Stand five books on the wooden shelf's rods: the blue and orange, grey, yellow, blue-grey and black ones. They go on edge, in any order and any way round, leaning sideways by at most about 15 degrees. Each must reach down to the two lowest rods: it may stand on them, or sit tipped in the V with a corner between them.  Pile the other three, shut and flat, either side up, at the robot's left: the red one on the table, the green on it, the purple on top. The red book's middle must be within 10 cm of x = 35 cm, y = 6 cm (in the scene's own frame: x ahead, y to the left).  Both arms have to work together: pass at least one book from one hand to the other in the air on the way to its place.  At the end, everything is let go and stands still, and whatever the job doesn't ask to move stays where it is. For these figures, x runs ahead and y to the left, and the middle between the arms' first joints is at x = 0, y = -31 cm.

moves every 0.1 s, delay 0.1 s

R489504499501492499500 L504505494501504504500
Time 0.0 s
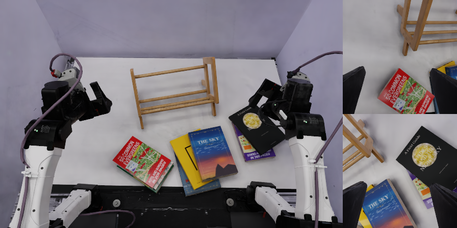C560 R580673360510563577590528467092 L437666358516555582594467504091

R478509498502484499500 L508509489502508509500
R468512498503476498500 L511513484503511513500
R461508500506471498500 L511511483505513515500
R459502503508469497500 L508510485506513516500
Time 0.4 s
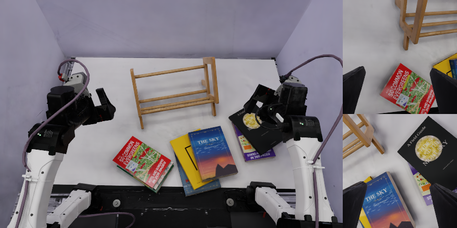C560 R574679358498566575594526479092 L441670354520557580596474494091

R459501504509468497500 L506510487507512517500
R459501504510468497500 L507510489507513518500
R460502503510468498500 L508510490507513518500
R459502503510468498500 L506508491507513517500
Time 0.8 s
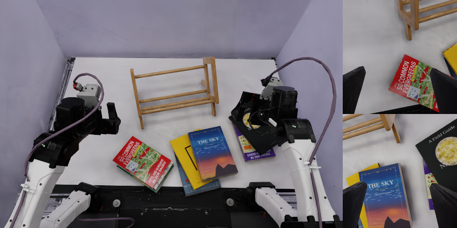C560 R563684357478564573597525507092 L445676348524557578597489479091

R459500503510468499500 L506508492508512517500
R458501503510467499494 L505508491508512517500
R458504503509467499494 L506508491508513517500
R457507502509467499492 L505507491508512517500
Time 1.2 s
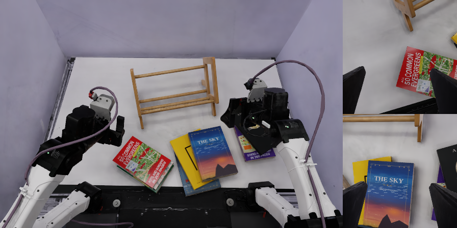C560 R553687357459562567591523535087 L448680343527558577593505463091

R456506501509467499500 L505508492507512517500
R457505501509467500494 L505509491507512517500
R457505501509467500500 L503510490507512517500
R457506500509467500493 L502512489506512517500
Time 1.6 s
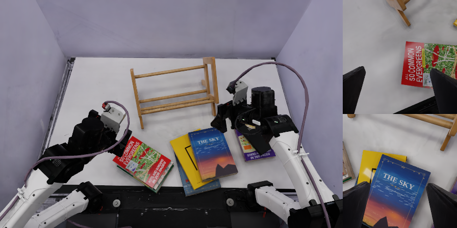C560 R542691356442561553577521560080 L452683338532558575584519450091

R456506498509467501500 L501512488506512517500
R456505497509467501494 L501512487506512517500
R457504498509468502500 L500513487506512518500
R457503498509467502494 L499513487506512518500
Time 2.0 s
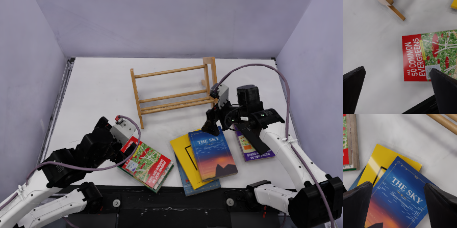C560 R530697354430562535557519580074 L455687333536559572571533438091

R456499499510467503500 L498513487506512518500
R455495500511467504493 L498513488506512518500
R455495499511467504500 L498513488507512518500
R455497497510467504494 L497514488507512517500
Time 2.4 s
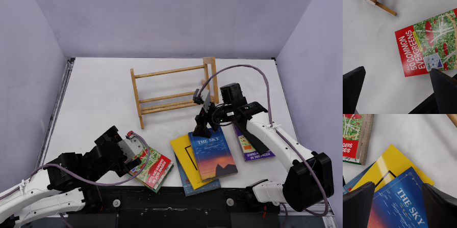C560 R519702354424563516532516593066 L457692327538562568554545429091

R457500495508467504500 L497514488507512518500
R458503491506467503494 L497514489507512518500
R460505489505467503495 L497513489508512517500
R461506487505467503493 L497515490508513518500
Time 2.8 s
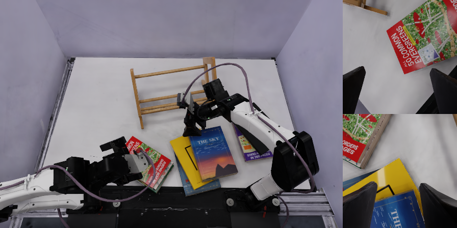C560 R507706354422563497504511599060 L459697322541565565535554424091

R463506485504467503500 L496516491509513518500
R465507484503467503494 L497515492509513518500
R466508483502467503500 L497515493509513517500
R468510482502467503500 L498514494510514517500
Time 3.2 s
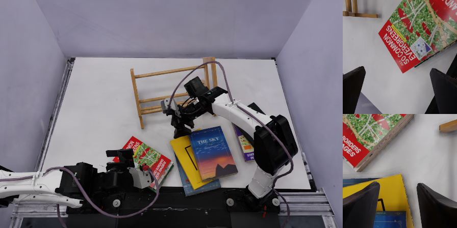C560 R497711353427564477475506597053 L460702317542568561513562423091

R470512480501468502500 L498514496510514517500
R472513478501468502500 L499514498511515516500
R474514477500468502500 L499515500511515516500
R483507480499476502500 L499509502509511512500
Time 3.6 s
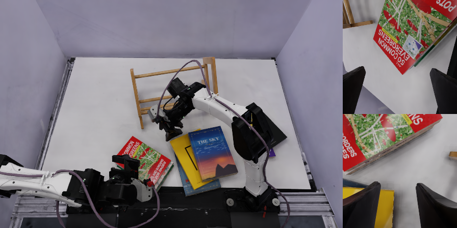C560 R487717351437567460448502585053 L460709314540570559491567426091

R488507480498478502500 L503507503509510510500
R492506481498480502500 L505505504509510508500
R490505483498481502500 L505507503509510508500
R492504484497485501500 L504504504507508506500
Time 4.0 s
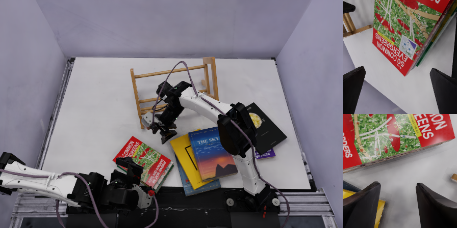C560 R483721349445567451433499574053 L460712313539571558476569432091

R495505482497487500500 L505501504507507504500
R497502484497488500500 L505501505506506503500
R497502487498489500500 L504503505506506504500
R496503488498489500500 L504503506506505504500
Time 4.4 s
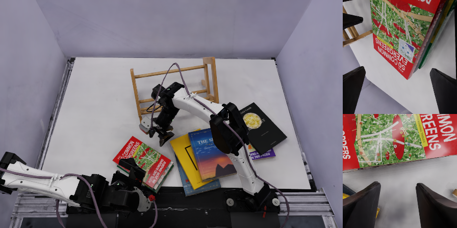C560 R481724347450567445425498566053 L461714314540571558469570436091

R498505487498490499500 L504502505506505504500
R498505487498490498500 L504502505506505503500
R499504488498491498500 L503502505505504503500
R500501489498493498500 L502501505504503502500
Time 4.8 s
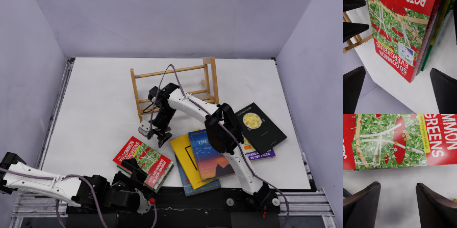C560 R479727346455568442420498560053 L462716314541571558463571440091

R502499489497495498500 L502498504504501501500
R503497490497497498500 L501498504503500501500
R502496491497498499500 L501498503
R501496491497498499500 L501498503
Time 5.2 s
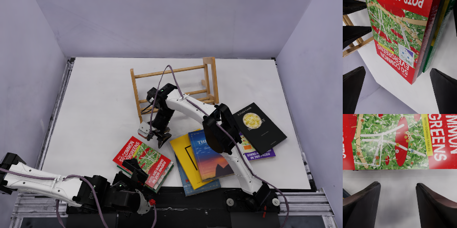C560 R479727346456568441418498558053 L463716314541571558461571441091

R501497491497498499500 L500497503
R501497492497499499500 L500497503
R500497494497499499500 L500497503
R500498497 L500498502
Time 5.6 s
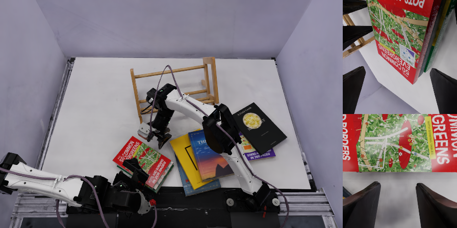C560 R480727344458568440417500557053 L463716315541570559461572442091

hold
hold
hold
hold
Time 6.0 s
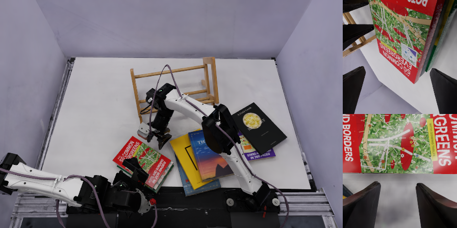C560 R480726344459568439417501556053 L463715315540569560461572443091

hold
R498501501 L500515501
R497503502 L500530502
R496504503 L499539503
R496500501 L502534504
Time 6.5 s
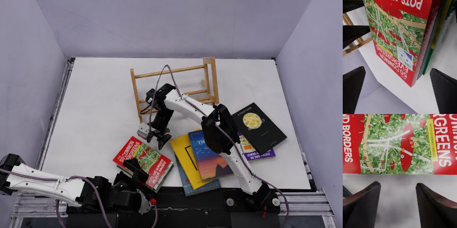C560 R480727344459567438417501556053 L461722316539570560460572443091

R495495499 L508522504
R495492496 L511513503498501496500
R493491494 L511510502498502497500
R491491491 L509508500497503498500
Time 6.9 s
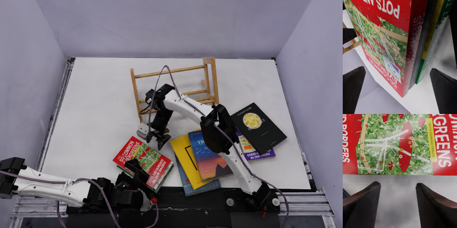C560 R479728343459567438417501556053 L462727318539568562462573443091

R490491488 L507508499497503499500
R486491484 L505508498497503500500
R483491481500501502500 L503508497497503501500
R481490476 L502507497497503501500
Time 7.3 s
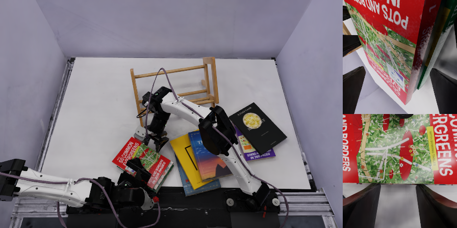C560 R477728340460567437417503556052 L464727319540568562463574444091

R478490471 L502507497497502501500
R482490474 L501507497497502501500
R486491481 L501507497497502501500
R490493487 L502494499
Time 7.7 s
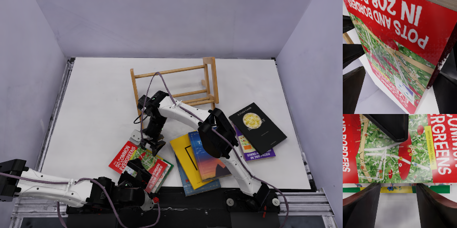C560 R473728336460567438417502556052 L464729319539570560460572443091

R494494491 L503483500
R495494493500500502500 L503474501500500498491
R496495494 L505466503501500499491
R497495495 L507461505502500498483
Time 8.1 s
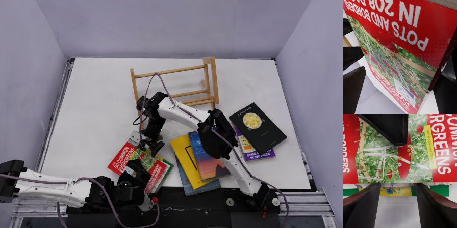C560 R473728336460567438417502556052 L463728318538572557458569441085

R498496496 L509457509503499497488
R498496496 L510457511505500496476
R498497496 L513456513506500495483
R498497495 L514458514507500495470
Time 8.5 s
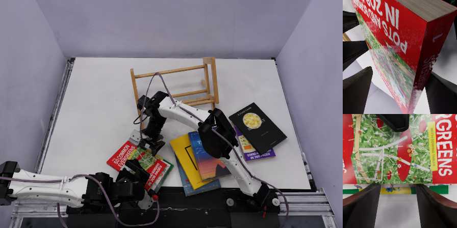C560 R473728337459567438418502557052 L463722319536575556457566439060

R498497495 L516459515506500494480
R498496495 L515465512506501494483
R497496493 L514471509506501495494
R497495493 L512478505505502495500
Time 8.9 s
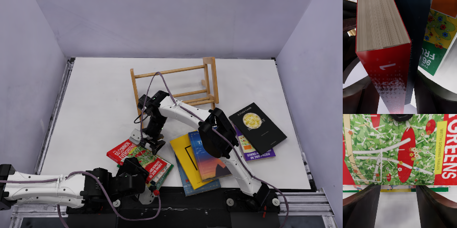C560 R474728337459567438418502557052 L464717321537573557458568440040

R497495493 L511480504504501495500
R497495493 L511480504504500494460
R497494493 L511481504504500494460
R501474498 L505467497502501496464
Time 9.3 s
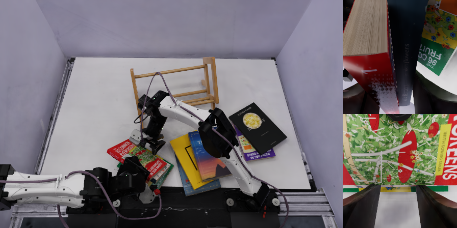C560 R474728337459567438418502557052 L466714322539570560460571442035

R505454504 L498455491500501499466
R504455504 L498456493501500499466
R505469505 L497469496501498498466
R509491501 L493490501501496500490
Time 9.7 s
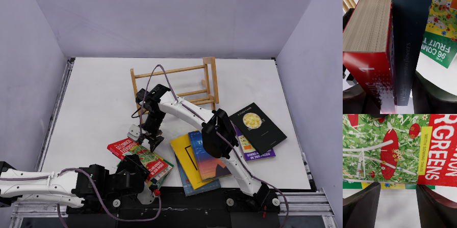C560 R472716338458567438417499555052 L468703320542571557459571443035

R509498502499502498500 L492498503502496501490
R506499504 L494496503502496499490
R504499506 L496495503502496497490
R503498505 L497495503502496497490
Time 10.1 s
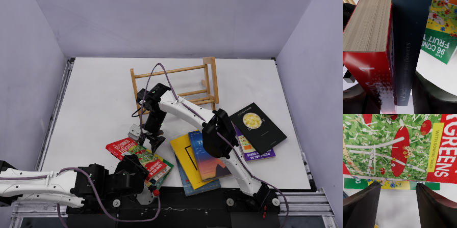C560 R474717336460566436416503555052 L466704319539572557457569442035

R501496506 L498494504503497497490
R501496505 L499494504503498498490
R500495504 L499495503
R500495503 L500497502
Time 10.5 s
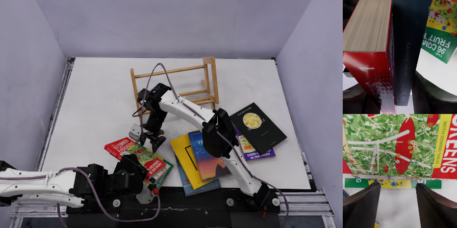C560 R474718337459566437417502556052 L465703320539571559460571442035

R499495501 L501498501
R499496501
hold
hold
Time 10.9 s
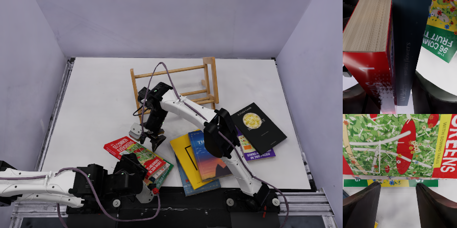C560 R474716337458566438417500556052 L465702320539570560460572443035

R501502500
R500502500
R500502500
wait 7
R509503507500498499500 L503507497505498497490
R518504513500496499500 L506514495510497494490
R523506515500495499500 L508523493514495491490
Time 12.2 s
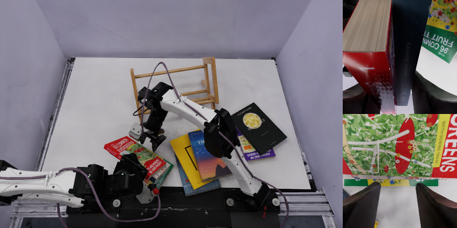C560 R475715338459567438417500556052 L467702319542567561461574445035

R526511516499495499500 L505532495516491490490
R520520507497495498500 L502535499518488489490
R513525498497495497500 L502532500520487487490
R507528492496496496500 L500528502519488486490
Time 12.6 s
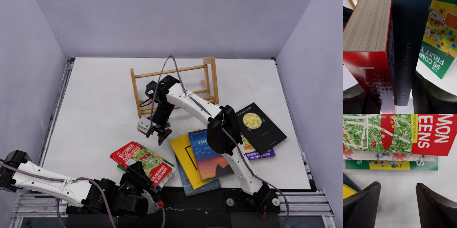C560 R481715344458568440416496554052 L471713315544556570466583455035

R505529491496496496500 L496524503518490486490
R500525493498497498500 L491520505517492486490
R498523494498497499500 L488518507518494488490
R498522493498497499500 L485513508515495493490
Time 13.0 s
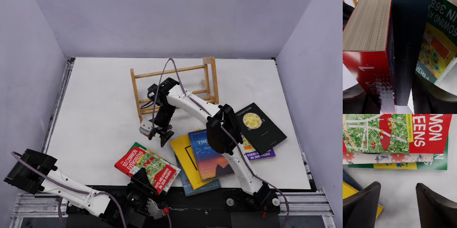C560 R482719343460567438416500554052 L474720313546542578479591464035

R497519493498498499500 L485509510510496496490
R497518492 L484505510504497500490
R498516492 L484504511501497502490
R498513492 L484504510499498505520
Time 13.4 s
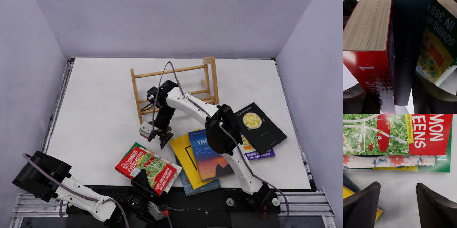C560 R482722342461567438415499553052 L474721313547535581485594468035

R498511492 L484505511497498507520
R498510492 L483509508496499510531
R498509492 L482514505495500513514
R498509491 L481520502493501515513
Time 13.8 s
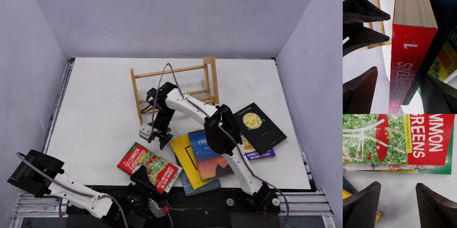C560 R481723342461568438415499553052 L474719314547536581490593465065

R498508491 L481523500492501516505
R498507491 L480522498492501516507
R498506491 L480520497492500515500
R499505491 L479519495493500514506
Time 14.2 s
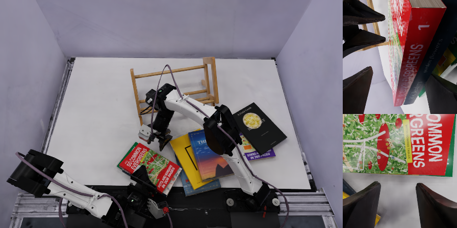C560 R481724341461568437415500552052 L473721313546541579485591461072

R499505491 L478518495494500513500
R498503492 L477518494495500512500
R498502493 L476518495497499512500
R498502493 L476517495498499511500
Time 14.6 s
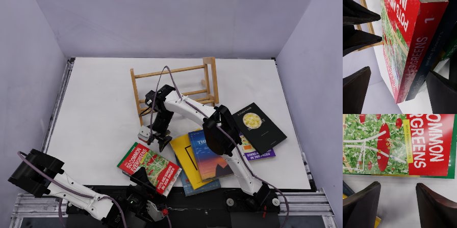C560 R480725340462568437415500552052 L473722310546546576483589457076

R499502493 L475516497500499511500
R499501493 L476513501500498510500
R499501493 L477511504501498510500
R499499495 L478509507501497511500
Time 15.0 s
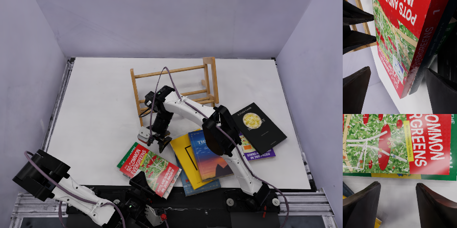C560 R480726339463567436415502552052 L472724307547547575483588456076

R499499498 L477510508502498512500
R499498499 L477510508502498512500
R499497500 L477510508502498512500
R499497500 L479509508502499512500
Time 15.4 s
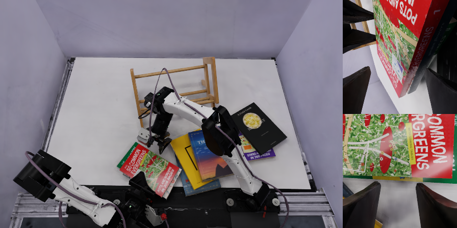C560 R480726338463567436414502552052 L471724308545547576483588456076

R499497500 L481509507501499511500
R499498500 L484508506500500509500
R499498500 L488507504500500507500
L493504502500500504500
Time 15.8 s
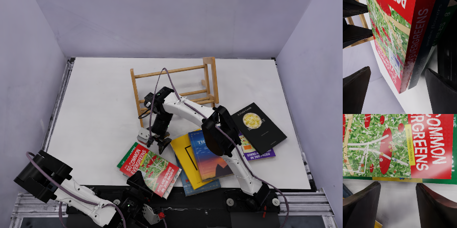C560 R480726338462567436415502552052 L467726309541549577476587457076

hold
hold
hold
L502500499
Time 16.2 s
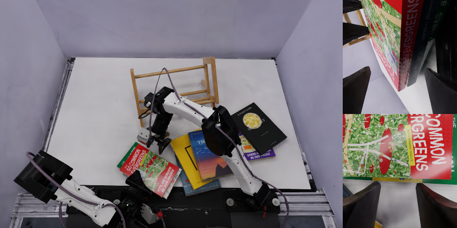C560 R480726338462567436415502552052 L466727309540550577475587457076

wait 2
R505499498 L504500497500502499492
R509499496501501501500 L507501494500503499492
R511499495 L509502493500504499494
R508499498 L509502494500504499500
R505501500 L509502494499504499491
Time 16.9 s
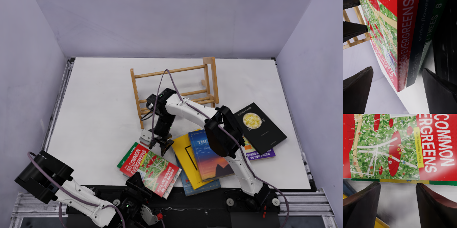C560 R482724336462567436415501552052 L467727308542550576474587457069

R506504499 L510501493499504499491
R509506498500502499500 L510502493500504499493
R509504498 L510502492500505500500
R508502500 L509502493500504500500
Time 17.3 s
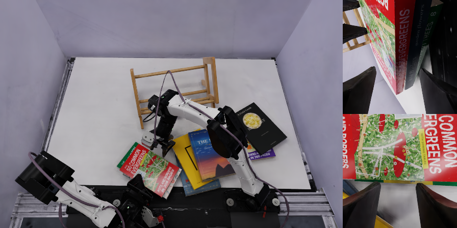C560 R484725334462567436415501552052 L469728307544550575474587457061

R505501502 L508501495500504500500
R503503504 L507500496
R503505503 L506500497
R503505503 L504500497
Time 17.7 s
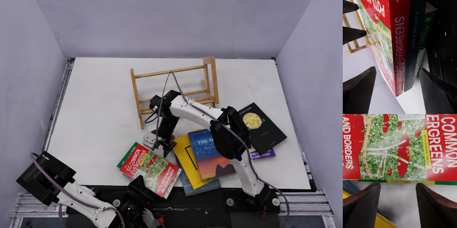C560 R485724334461567437415499553052 L470728306545550574473587458061

R504505503 L504500498
R503505502 L503500498
R503504501 L502500499
R502504500
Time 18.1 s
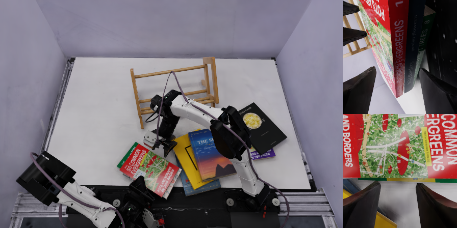C560 R485724335460567437416500554052 L470728306546550573472587458061

R501503500
R500502500
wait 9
R499501498 L500501501
R497501496
R494501491 L499502502
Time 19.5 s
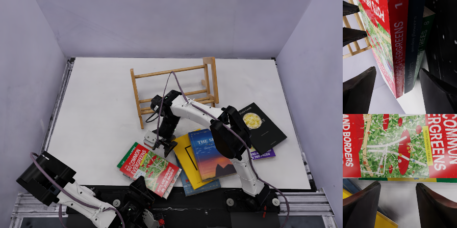C560 R486725335460567437416500554052 L471728305547550573472587458061

R492501487 L499502502
R488501479 L499502503
R484498474 L500502502
R481494473500500502500 L500502502
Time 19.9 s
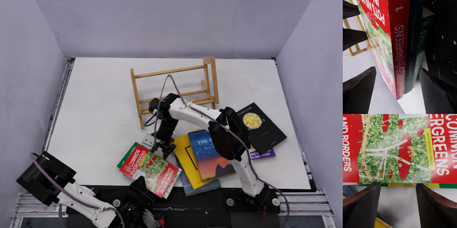C560 R484727331462567437416503554052 L471728305547550573472587459061

R479490472500500503500 L500502503
R483491476500500503500 L499501503
R488491484499500504500 L499501503
R494492492500501503500 L499493503
